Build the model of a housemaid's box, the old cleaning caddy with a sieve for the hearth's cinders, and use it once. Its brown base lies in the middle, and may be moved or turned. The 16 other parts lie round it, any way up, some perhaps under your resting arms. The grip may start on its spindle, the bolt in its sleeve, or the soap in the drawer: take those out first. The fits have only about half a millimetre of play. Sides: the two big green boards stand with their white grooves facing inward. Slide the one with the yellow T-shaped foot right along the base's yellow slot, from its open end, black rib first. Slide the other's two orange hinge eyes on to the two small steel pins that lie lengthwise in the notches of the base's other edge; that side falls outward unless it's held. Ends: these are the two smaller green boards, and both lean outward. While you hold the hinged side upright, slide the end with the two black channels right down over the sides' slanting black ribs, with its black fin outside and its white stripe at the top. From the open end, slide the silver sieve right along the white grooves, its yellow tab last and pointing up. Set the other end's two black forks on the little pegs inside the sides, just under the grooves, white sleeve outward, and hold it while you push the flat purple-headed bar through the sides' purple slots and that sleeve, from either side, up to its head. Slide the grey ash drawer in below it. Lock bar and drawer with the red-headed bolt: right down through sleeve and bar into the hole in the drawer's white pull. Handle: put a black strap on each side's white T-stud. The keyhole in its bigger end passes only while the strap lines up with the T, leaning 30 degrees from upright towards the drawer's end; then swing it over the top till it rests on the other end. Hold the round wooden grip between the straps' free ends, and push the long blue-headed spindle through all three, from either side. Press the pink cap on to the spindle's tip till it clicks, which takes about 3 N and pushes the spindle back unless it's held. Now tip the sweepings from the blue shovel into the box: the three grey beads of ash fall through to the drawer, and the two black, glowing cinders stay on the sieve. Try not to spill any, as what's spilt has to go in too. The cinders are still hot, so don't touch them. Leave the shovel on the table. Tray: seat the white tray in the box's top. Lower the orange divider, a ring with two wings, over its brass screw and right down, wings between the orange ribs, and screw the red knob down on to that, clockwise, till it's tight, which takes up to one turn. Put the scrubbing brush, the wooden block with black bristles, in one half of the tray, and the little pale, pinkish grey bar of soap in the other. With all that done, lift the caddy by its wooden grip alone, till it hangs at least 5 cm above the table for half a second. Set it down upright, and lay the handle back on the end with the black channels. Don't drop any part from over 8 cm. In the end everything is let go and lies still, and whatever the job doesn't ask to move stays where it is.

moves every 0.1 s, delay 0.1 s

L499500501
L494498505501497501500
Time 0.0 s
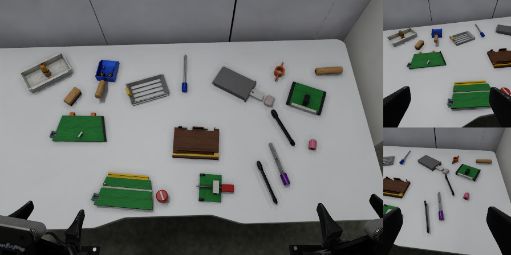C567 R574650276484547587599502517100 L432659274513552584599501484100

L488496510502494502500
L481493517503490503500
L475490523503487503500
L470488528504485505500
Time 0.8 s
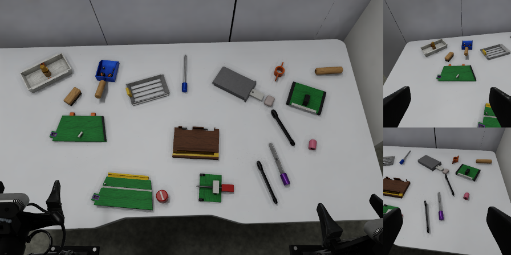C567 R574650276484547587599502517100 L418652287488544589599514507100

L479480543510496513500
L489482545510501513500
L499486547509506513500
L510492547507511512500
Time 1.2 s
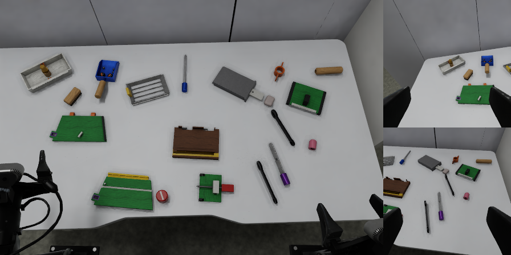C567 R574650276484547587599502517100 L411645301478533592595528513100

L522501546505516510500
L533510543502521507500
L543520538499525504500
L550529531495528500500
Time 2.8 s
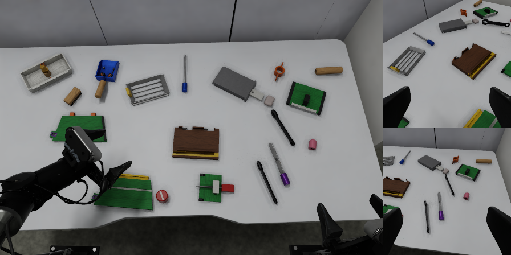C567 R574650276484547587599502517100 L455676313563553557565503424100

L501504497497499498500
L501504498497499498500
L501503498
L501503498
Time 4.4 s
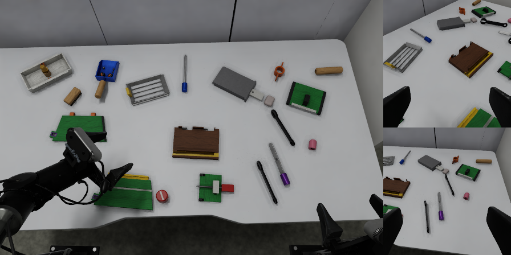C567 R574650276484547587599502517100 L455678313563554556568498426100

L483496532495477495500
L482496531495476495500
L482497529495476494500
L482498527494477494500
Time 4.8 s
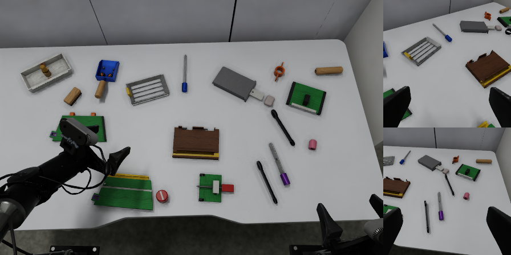C567 R574650275484547587599502517100 L451678321552555566582489445100

L483498525494477494500
L484499522493478494500
L484500520493478493500
L484501517493478493500
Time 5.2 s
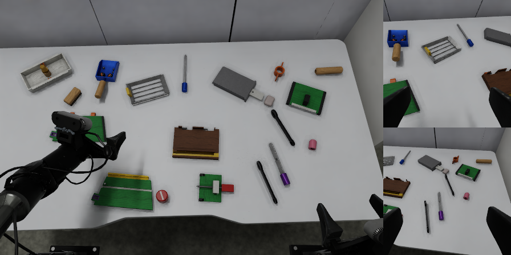C567 R574650275484547587599502517100 L446680327539558572592479467100

L485502515493478493500
L486503513492478493500
L487504511492479493500
L488505509491479493500
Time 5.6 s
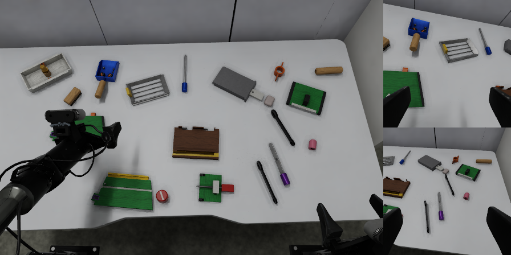C567 R574650275484547587599502517100 L441682330526562574595469492100

L490506507491479493500
L491507504490479493500
L492507502490479493500
L494508499490480493500
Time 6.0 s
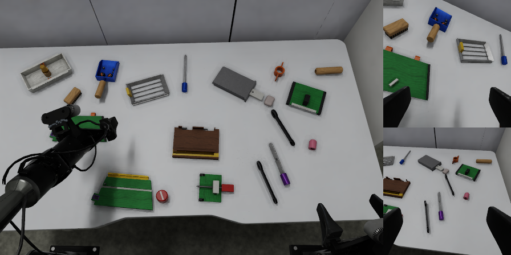C567 R574650275484547587599502517100 L438685331515569571591462518100

L495508498489480493500
L497509495489480493500
L498510493488481494500
L500510491488481494500
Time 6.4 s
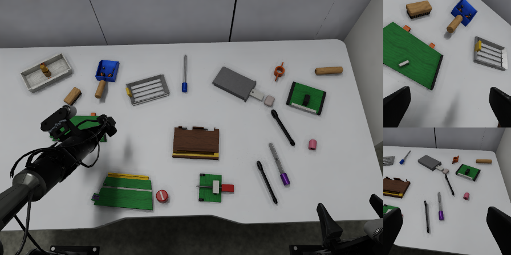C567 R574650275484547587599502517100 L437690329505578563579459545100

L501510489488481494500
L503510487487481494500
L505510485487481494500
L507509483486482494500
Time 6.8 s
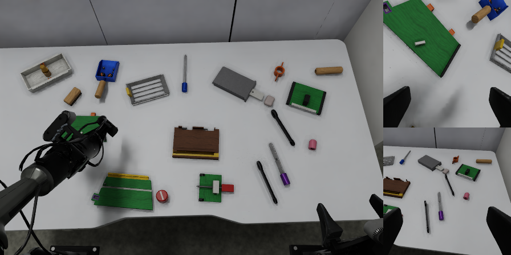C567 R574650275484547587599502517100 L437694325499585553567461563100

L508509481486482494500
L510508478485483495500
L512508477485483495500
L514507475484483496500
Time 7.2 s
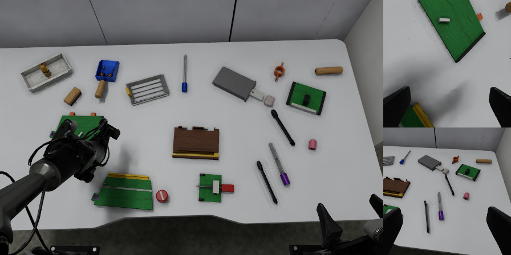C567 R574650275484547587599502517100 L440698318496592538550469581100

L515506474484483496500
L517504472483483496500
L517503470482484496500
L518501470483485497500
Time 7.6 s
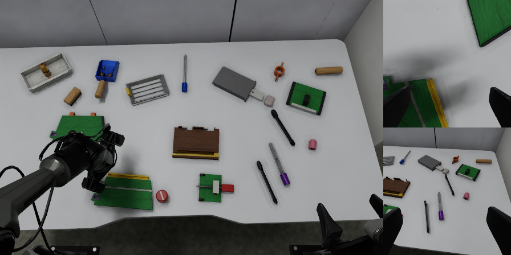C567 R574650275484547587599502517100 L445701310495598521532482593100

L517500472484488497500
L515499476487490498500
L513498481489492498500
L511497485491494499500
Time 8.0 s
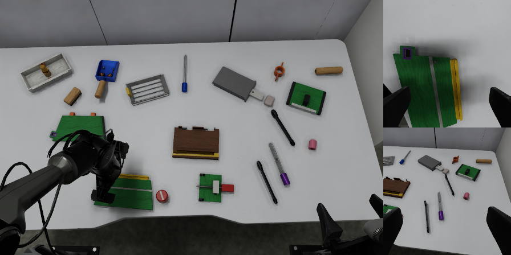C567 R574650275484547587599502517100 L450702301497600504518496598100

L509496488492496499500
L508496490494497500500
L507497490494497500500
L507497491495497500500
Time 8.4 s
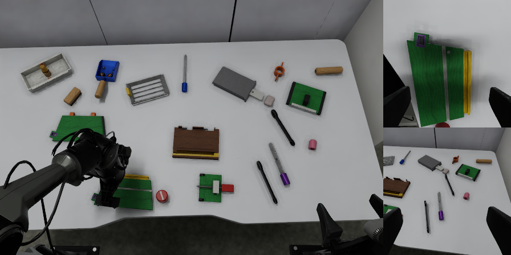C567 R574650275484547587599502517100 L452702298498600497513503599100

L507497491495497499500
L506496493495498499500
L504496495496499500500
L503497497
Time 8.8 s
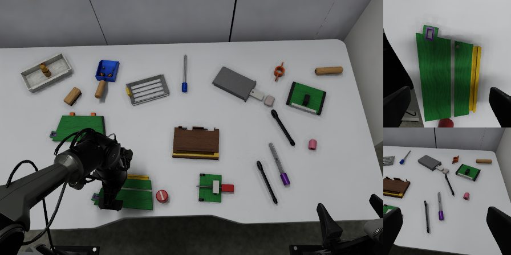C567 R574650275484547587599502517100 L454702295499600492510508599100

L502497498
L502497499
L502497499
L502497499
L501497499
L501497499
L501497499
L501497499
L501497499
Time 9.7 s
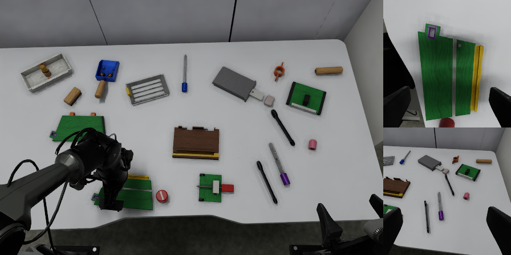C567 R574650275484547587599502517100 L454702295499600491509509599100

L501497499
L501498500
hold
hold
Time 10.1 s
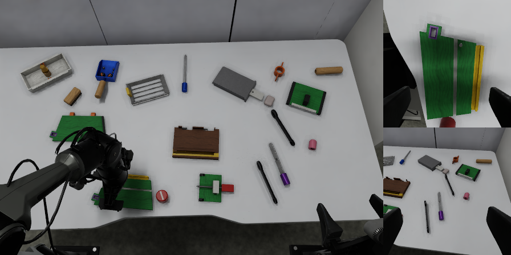C567 R574650275484547587599502517100 L454701295498600491509510599100

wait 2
R499500502498498499500
R497499504496496497500
R496499507493493495500
R494498510490491493500
R492499513488488492500
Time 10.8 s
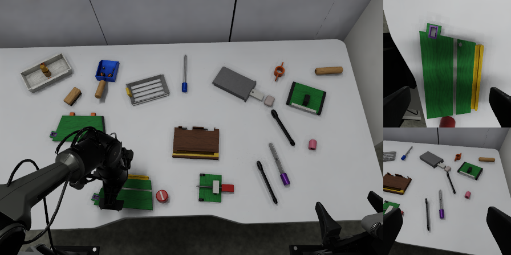C567 R572650277481552584598501521100 L454701295498600491509510599100

R490500516487487490500
R488501519486484488500
R485503522485482486500
R481505523484480485500
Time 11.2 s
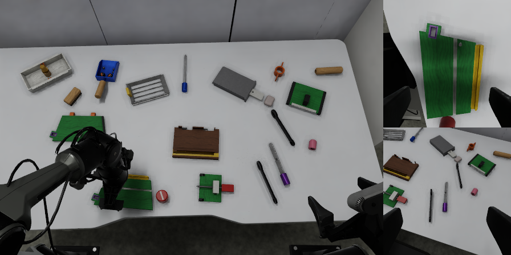C567 R568650282475566571593496537100 L454701295498600491509510599100

R478508525484480483500
R474512525483478483500
R468516524483476483500
R466521523484474481500
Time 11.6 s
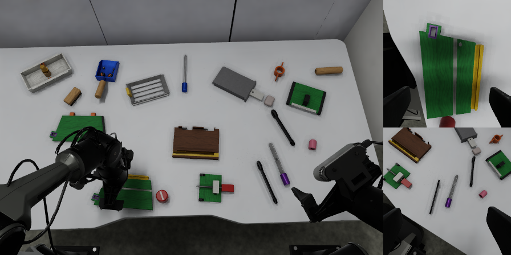C567 R560653290473582550580490559100 L454701295498600491509510599100

R463525521484474481500
R461529518485474480500
R460532515486474480500
R460535511486474481500
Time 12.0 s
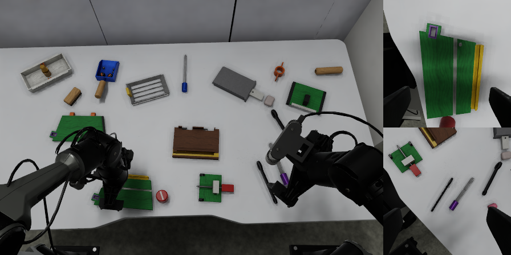C567 R548661297481594527557489581100 L454701295498600491509510599100

R462538507487474481500
R464538503488475483500
R467538499489477483500
R471537497491479484500
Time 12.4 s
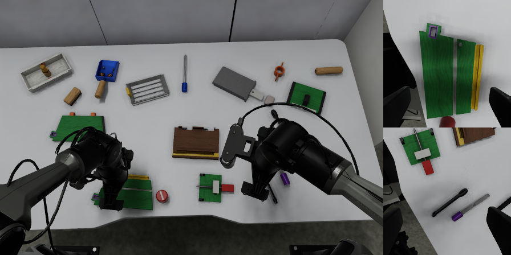C567 R534674299495600508530494595100 L454701295498600491509510599100

R474535495492481486500
R479531494493483488500
R484526494494486489500
R490520495496489491500
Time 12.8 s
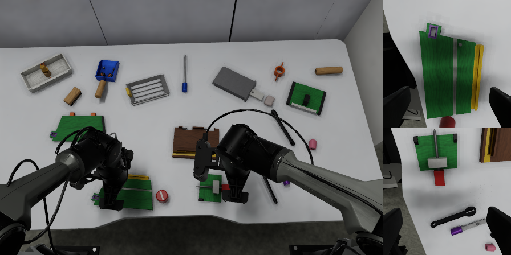C567 R525686297508600499509500600100 L454701295498600491509510599100

R495512497497493494500
R499506498499496496500
R501502499499498498500
hold
